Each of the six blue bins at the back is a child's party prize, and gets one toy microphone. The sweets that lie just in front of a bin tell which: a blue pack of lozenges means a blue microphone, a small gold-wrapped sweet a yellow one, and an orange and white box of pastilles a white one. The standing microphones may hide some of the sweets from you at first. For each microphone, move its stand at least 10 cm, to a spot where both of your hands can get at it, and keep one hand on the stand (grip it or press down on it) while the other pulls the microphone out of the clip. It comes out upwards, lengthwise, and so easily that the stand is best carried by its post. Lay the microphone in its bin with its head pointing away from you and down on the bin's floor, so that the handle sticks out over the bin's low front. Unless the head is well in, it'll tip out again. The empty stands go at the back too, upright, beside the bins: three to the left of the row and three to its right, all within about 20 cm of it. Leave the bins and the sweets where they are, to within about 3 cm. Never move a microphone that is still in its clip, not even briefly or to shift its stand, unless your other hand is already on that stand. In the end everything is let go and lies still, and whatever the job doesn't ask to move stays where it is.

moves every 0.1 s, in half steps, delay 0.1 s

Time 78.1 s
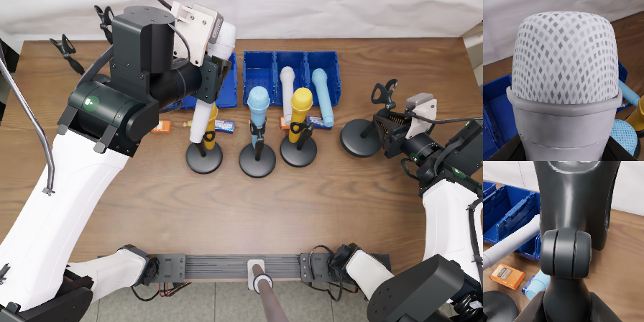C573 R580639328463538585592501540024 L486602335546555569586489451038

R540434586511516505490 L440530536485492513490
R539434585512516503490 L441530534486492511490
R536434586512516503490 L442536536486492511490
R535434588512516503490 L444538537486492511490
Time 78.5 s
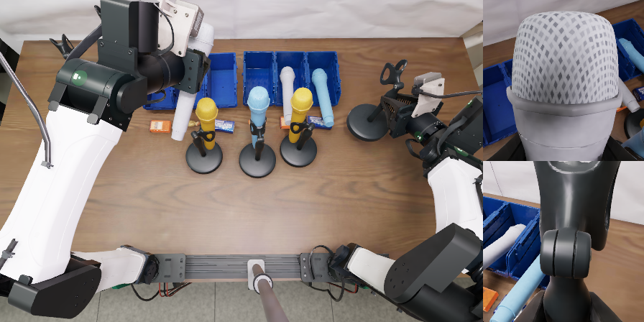C573 R586638341469539587594501533024 L475609341535567566591491460038

R534434590512518503490 L446540538486490511490
R533432592512518503490 L448546539484490510490
R530432594513520502490 L445548540484488510490
R529430596514520503490 L441548543484488510490
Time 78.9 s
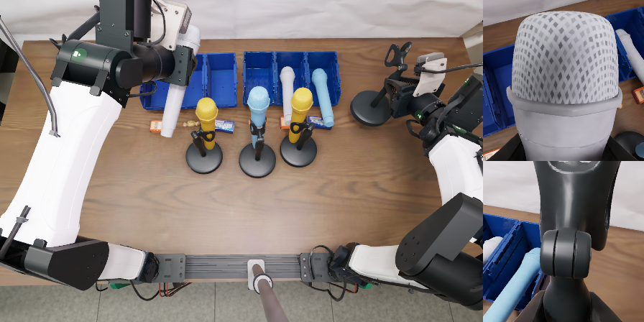C573 R590639354476540588597502526024 L467617347528575560594491467038

R524432596515520501490 L440552542484488510490
R524432596514520503490 L439554544484488510490
R523432595517522502490 L440556542483486512490
R520430596517522502490 L440558542484486510490
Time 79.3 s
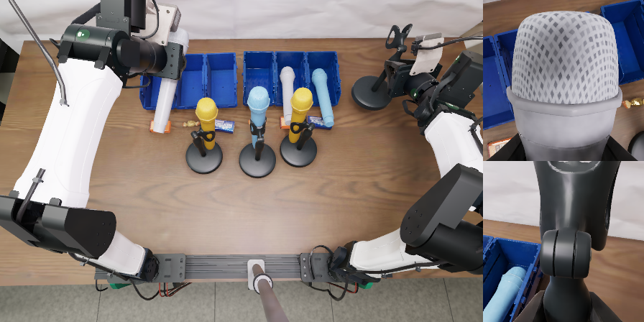C573 R592639367482541589598501519024 L458627354520583553597492475038

R518432596517522502490 L440560542486486511490
R518430596517522502490 L439562539484486510490
R518430569519518502490 L455542525489492508490
R516430568519518502490 L455542525489492508490
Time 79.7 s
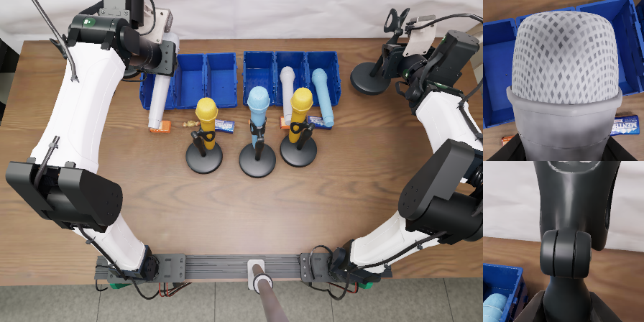C573 R593640378489542590599500513024 L452636360514587547598494482038

R515432574519520502490 L453546528488490507490
R513430588519522502490 L445558535485488508490
R509438587519522502490 L440574533483486507490
R510442585518522504490 L441578529483486507490
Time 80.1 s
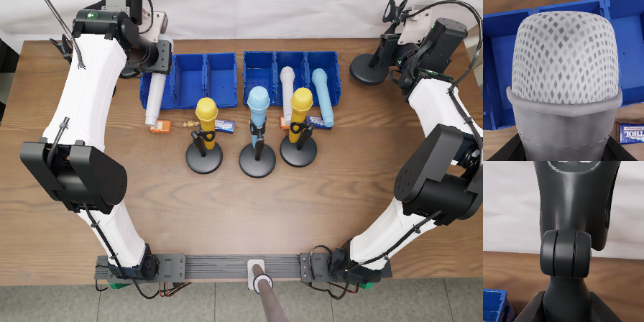C573 R594642389496542591600499505024 L445646366508591540599496488038

R513442579519522502490 L445570527483486507490
R518446573519524502490 L448568526484486506490
R521448570521526503490 L448570526485486504490
R522448564520524505490 L448568519485484504490
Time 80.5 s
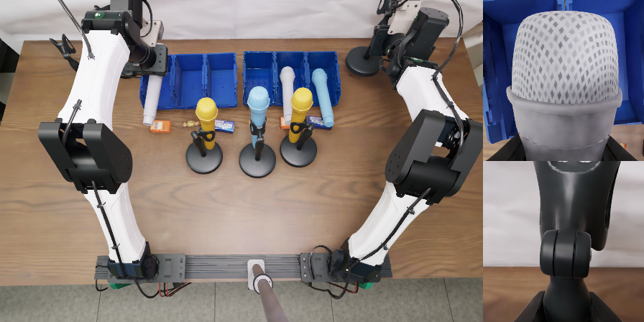C573 R594647399503543590600498498024 L438658370504595532600498494038

R525458559522524506490 L451574514483484503490
R527468555522524506490 L455578514483484503490
R524462547524520505490 L463566508486486502490
R518472536522516504490 L472566502486490502490
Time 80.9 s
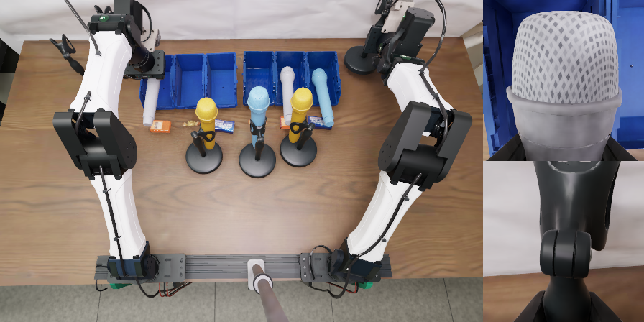C573 R597654404509544590600498491024 L433668373501597525600499499038

R511474528522512504490 L479558498486492502490
R507476523522510504490 L484552497486494502490
R503478517520508505490 L486542497488496501490
R496492513514506507490 L488536497490496502490
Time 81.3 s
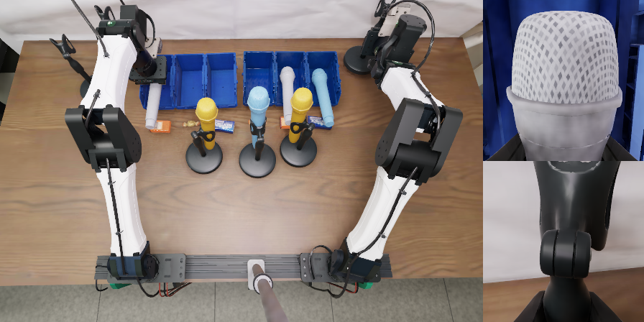C573 R599659407512539591599498488024 L432678373501598517600499501038

R491494514513504506490 L488530497493498501490
R489488514513502504490 L488528497493498501490
R489484514512502503490 L491528496492498503490
R489490513511502505490 L491528496492500503490
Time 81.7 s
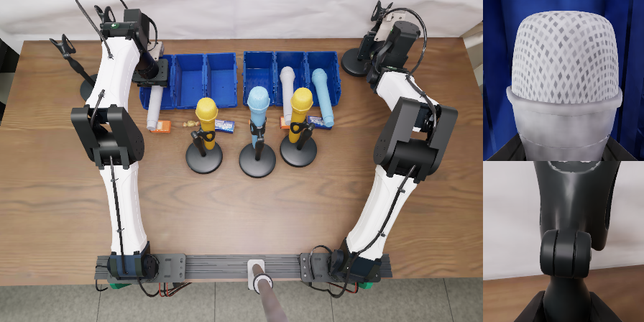C573 R598662407512538592599498488024 L432680373500599515600499501038

R489494513509502504490 L492526494492500503490
R488500512508502506490 L494524495493500501490
R486504511506502505490 L494522495493500501490
R487508509506502505490 L494522495495500502490
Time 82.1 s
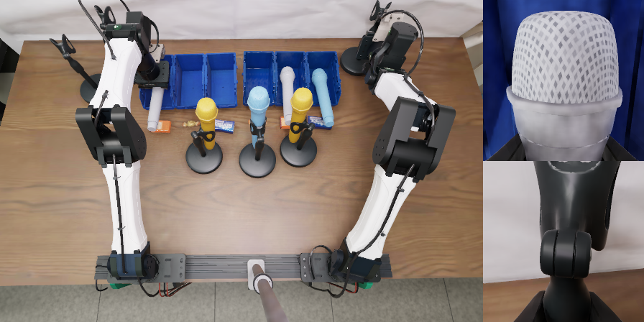C573 R597662408512536593599498488024 L432683373500599513600500501038

R489508508504502506490 L494518495
R489506508504502506490 L495516493495500502490
R490506506502502505490 L495516491495500502490
R492506507502502505490 L495516493495500502490
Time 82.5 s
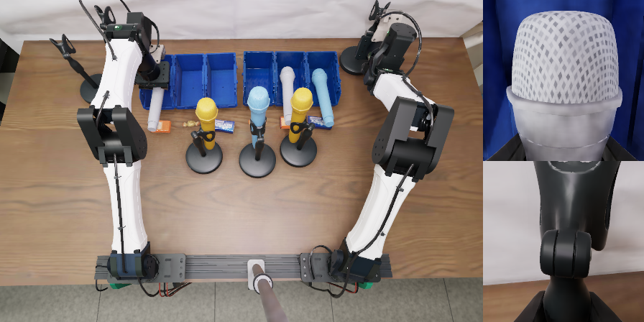C573 R596662408511535593599498489024 L432684373500599512600500501038

R492506507502502505490 L495516493495500502490
R490506506502502505490 L495516493
R492506507502502505490 L494514495
R492506507502502505490 L495514493
R492506507502502505490 L495514493
R490506506502502505490 L495514493
R492506507502502505490 L495514493
R492506507502502505490 L495514493
R492506507502502505490 L495514493
R492506507502502505490 L495514493
R492506507502502505490 L495514493
R493506505 L495514493
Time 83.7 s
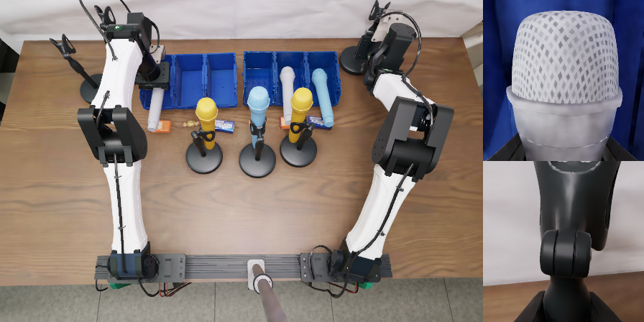C573 R596662408512534593599499488024 L432684373500599512600500501038

R493504505 L495514493
R494504504 L495514493
R496504505 L495514493
R496504505 L495514493
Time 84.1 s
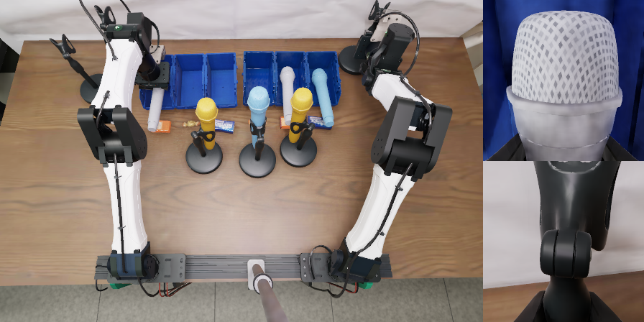C573 R596662408512534593599500487024 L432684373500599512600500501038

R496502505 L495514491
R500496500499498497540 L497500496497500501514
R504490497498498495540 L500488500500500500511
R502470479498498495540 L497464496508500502510
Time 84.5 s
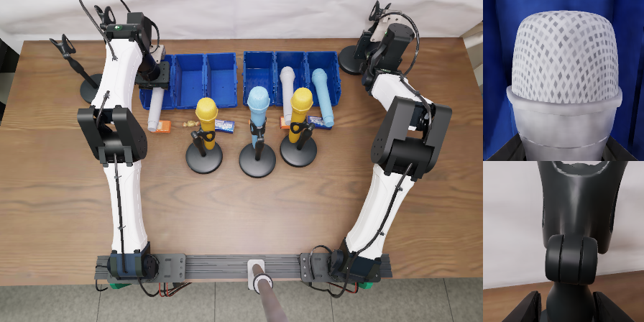C573 R596663408512535593599500487048 L432683374500599513600500501043

R504448460500498496513 L495454488513498502500
R500432440501494498506 L494432481513498502500
R498400435506492496500 L495398488519498502500
R498388435509486495500 L508386493524502501518
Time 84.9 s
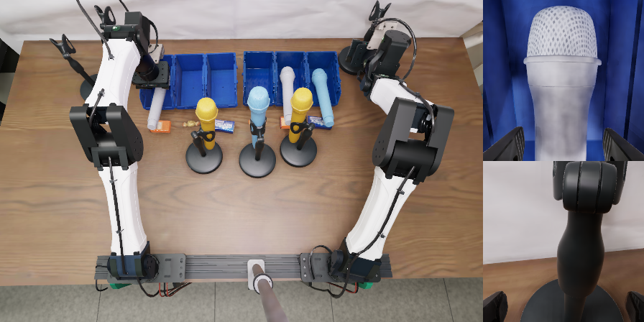C573 R593664401510540591599500489074 L432677373499598518600500501048

R498400435509484495500 L519392485522504500518
R503430448506486496500 L517424479516502499509
R505448444504484497500 L530432475514506498500
R502456441503482499500 L542432469515508496500
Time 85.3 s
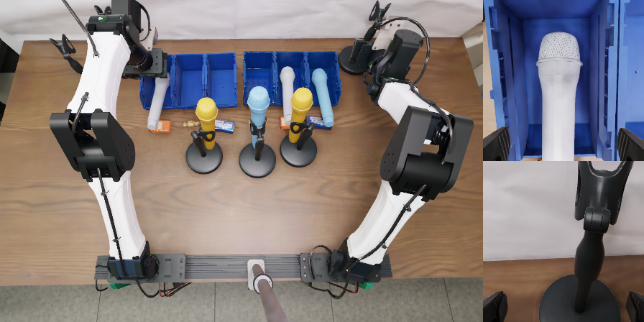C573 R590657394503539592600499497074 L433663373500595530600500500066

R499450442504482497500 L542432469515508496500
R498442444506482496500 L547420467518508495500
R495442442508480497500 L549420464521510494500
R494448439505480498500 L551424460519510494500
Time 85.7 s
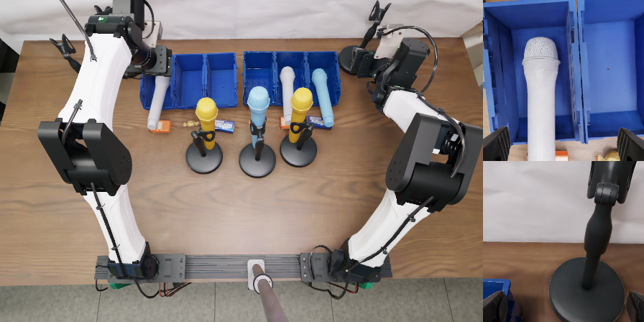C573 R588656386495541591600500505074 L440653370501592540600501495066

R495452437505480498500 L555428456520510492500
R493454437506478496500 L559430453520512490500
R491456436506478496500 L560432449519512489500
R489458435506478496500 L563434448519512489500
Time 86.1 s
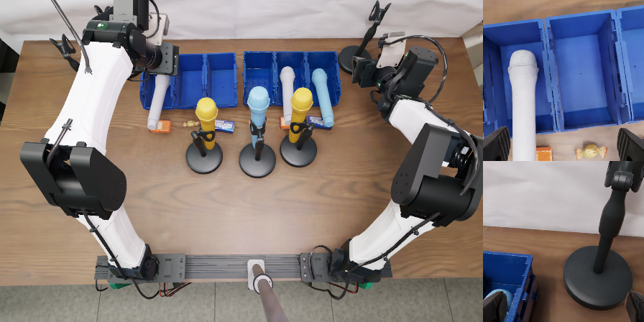C573 R585655378486542590599501514074 L449642365506586550599500489066

R487460436508476497500 L563438448520512490500
R487462436507476499500 L563442444520512490500
R493464450507482499500 L542462454513510491500
R493464450508482497500 L541464453513510491500
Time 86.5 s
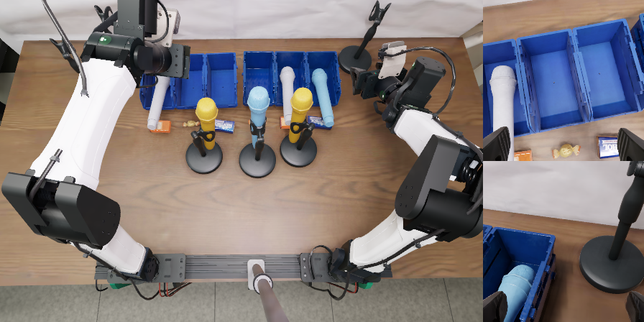C573 R583655371478542588597502523074 L458632360512579560598498483066

R490466444508482497500 L546466451514510489500
R488468434508480497500 L559460442516512490500
R486468433508478497500 L565454436521514488500
R484468432508476497500 L561456434521514488500
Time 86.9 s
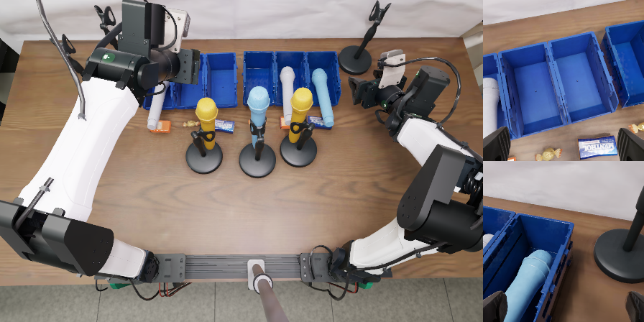C573 R580655364471543586595503531074 L466626354519572567597497476066

R483470434508476497500 L555464433519512489500
R481470433510476498500 L556474436519512489500
R480472430512476499500 L557482434520514490500
R480474432512478499500 L549488435517512493500
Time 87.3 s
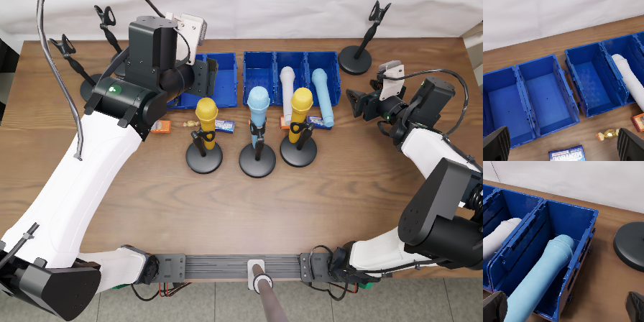C573 R577655355462543582591503540074 L478617345530559575594495466066

R478476431512478499500 L548492434517510493500
R476476430511476501500 L549496435520510492500
R479476434511478501500 L544504437517510493500
R478476436513478500500 L542512436515510492500
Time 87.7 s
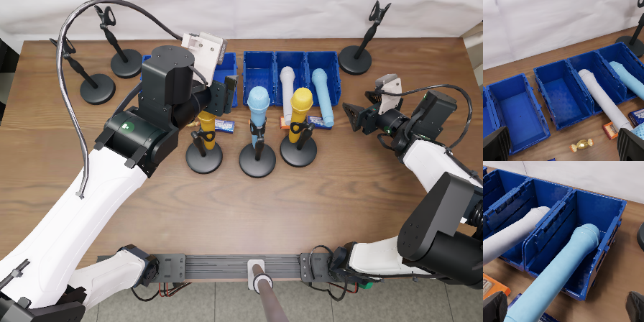C573 R573656346454542578587505549074 L489613336541547578590494457066

R474478434515478501500 L542518436518510491500
R477480438515478501500 L538524441515508492500
R475482437515478501500 L538534441513508491500
R473482436515478501500 L540538441513510491500
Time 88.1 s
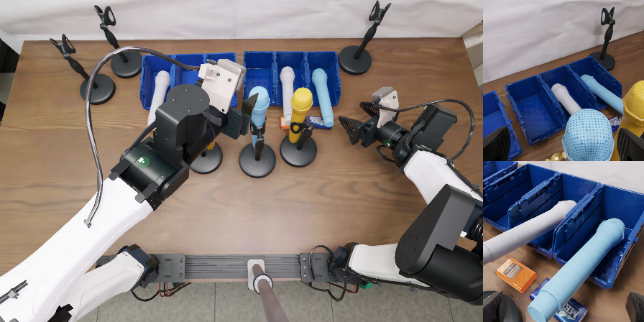C573 R569656338446540574582505557074 L499612326551533580585494448066

R473482440515482501500 L533542445510508494500
R472482444517482502500 L535548446510510494500
R470484443516482503500 L537550447513510491500
R474486448514484503500 L531552450510510494500
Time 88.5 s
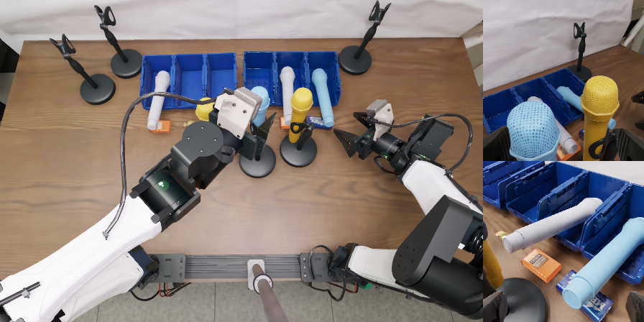C573 R564657330439538570576505564074 L508615318559520578580494441066

R472486448516484503500 L533560451507510495500
R469486449518482504500 L536562453510510494500
R472488453515484505500 L533568460505510498500
R469488458515486505500 L534586463501510503500
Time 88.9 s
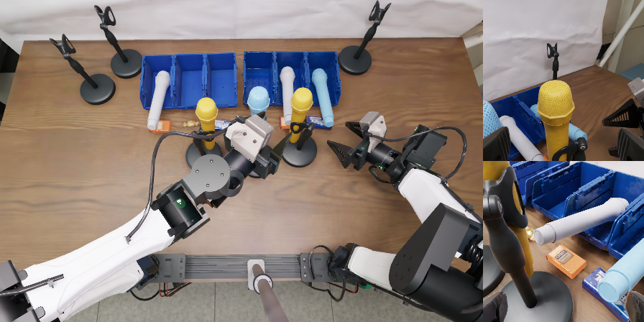C573 R558659322432534565570505571074 L517619308568506573574492433066

R466490461515486505500 L538582458504512500500
R471488468513488504500 L530574466504510502500
R461492479513486504500 L531584464503510504500
R453492486515486505500 L532578462507512499500
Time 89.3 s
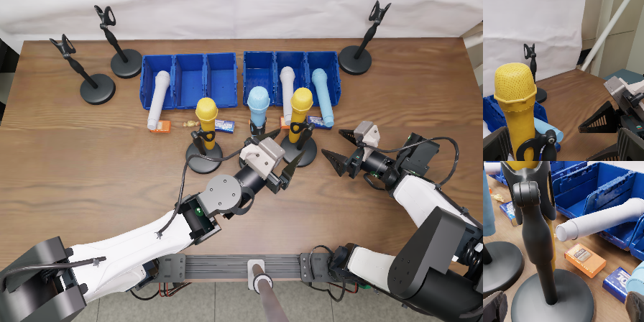C573 R555660319429532563567503574074 L524624303572498569568490428066

R460494485509490509500 L523574467504508506500
R461500494498494513500 L516578472502508510500
R461504508495498511500 L510556476505506504500
R458510513490500511500 L512558475503506504500
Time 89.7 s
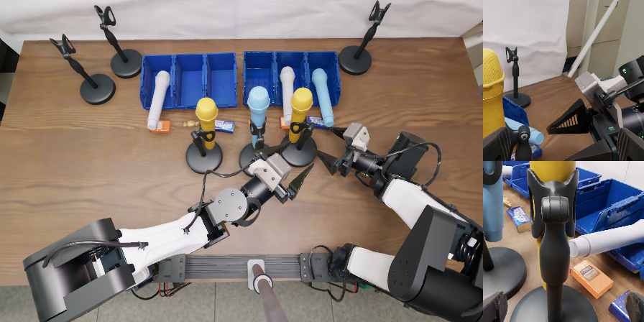C573 R548659321425526561561493579074 L530630298576489564563489423066

R471516508486504511500 L509560478500506509500
R481516506485506508500 L502550481501504507500
R486514506488506507500 L498542486501504507500
R487510505491506505500 L498542486500504509500
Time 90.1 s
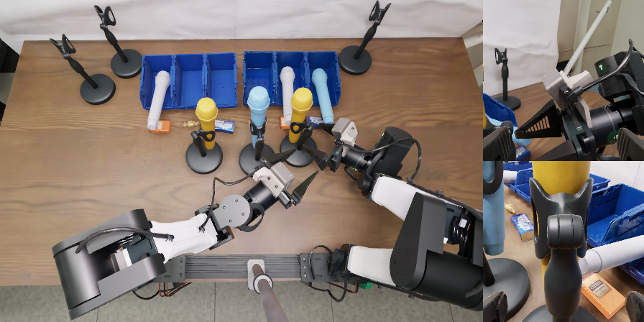C573 R543661323424526560561497579074 L532634296578487562561489421066

R489510504491504505500 L498542486500502509500
R490510502491504505500 L497538483501504507500
R492508503494504504500 L496540485501504507500
R491504505496504503500 L495538487500502509500
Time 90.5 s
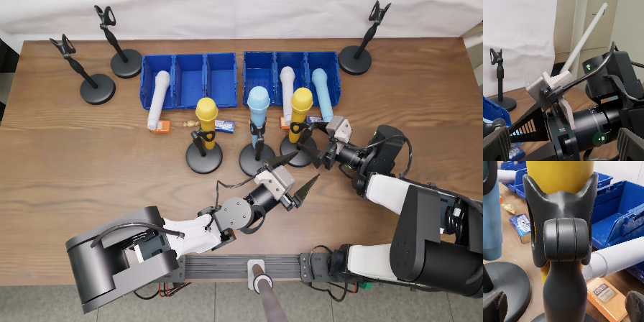C573 R540663325424526560561499579074 L533635295578486561560489420066

R495504502496504503500 L495536487499502511500
R499504497495504502500 L495532488500502509500
R504502495495504502500 L491530491502502510500
R505500494 L490530493501500512500
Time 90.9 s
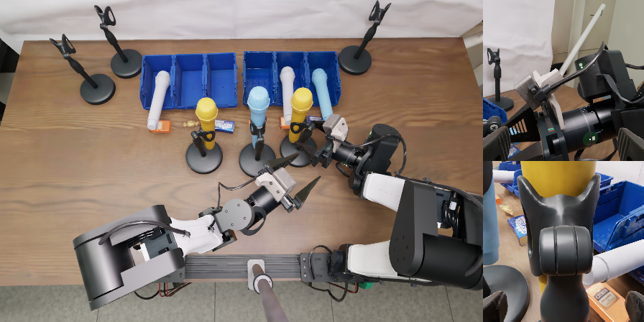C573 R539663326425527560562499578074 L534636294579485560559489420066

R503500493 L490528493499500511500
R503498495 L490528493500500509500
R503498493 L490528493500500509500
R503498493 L490528493499500511500
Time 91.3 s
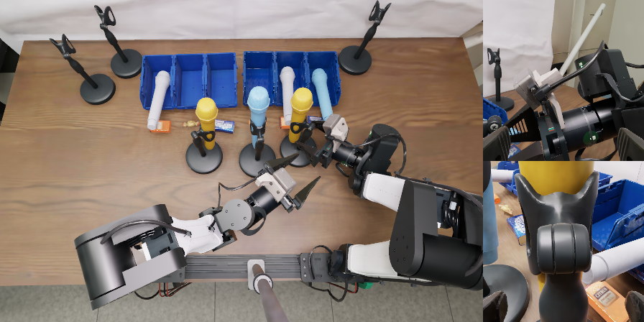C573 R539663326425527560562500578074 L534636294579485560559489420066

R503498493 L490528493499502511500
R503498493 L490528493500502509500
R503498493 L490528493500500509500
R503498495 L490528493499500511500
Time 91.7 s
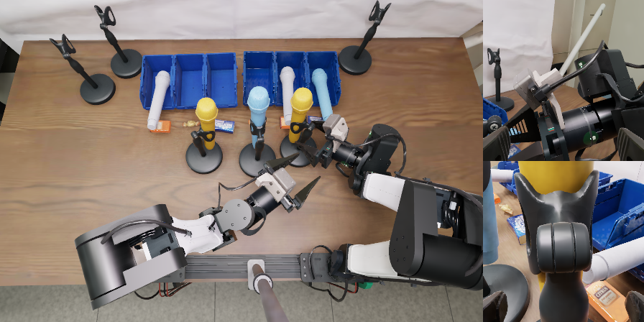C573 R539664326425527560562501578074 L534636294579485560559489420066

R504494497 L490528493499500511500
R504492497 L490528493499500511500
R504492500 L490528493499500511500
R510482498506502501500 L490528493499500511500
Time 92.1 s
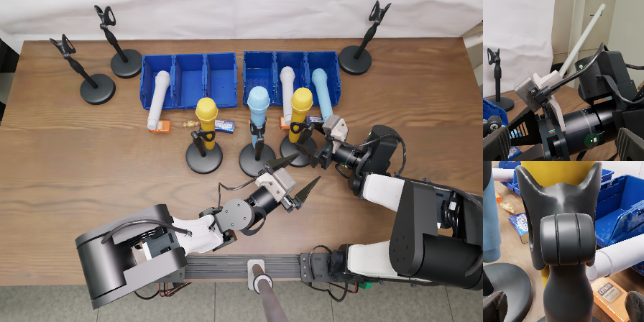C573 R539664326425528560562502578074 L534636294579485560559489420066

R515472496511502501500 L490528493499500511500
R513474495509502500460 L490528493499502511500
R509478495508500502460 L492520494501502507500
R504486495506498501460 L495510496
R504488495504498502465 L497508496
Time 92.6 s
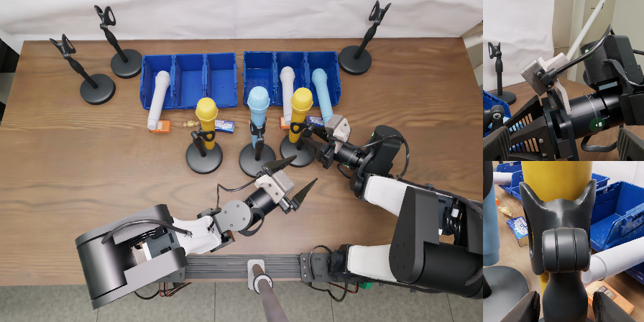C573 R540662325425526561563500577024 L533639294579488560559491420066

R504488497504498502476 L496506498
R504488497504498502476 L496506498
R504488497504498500476 L496506498
R502466479502498501490 L495508496
R500442460499498502490 L494508495
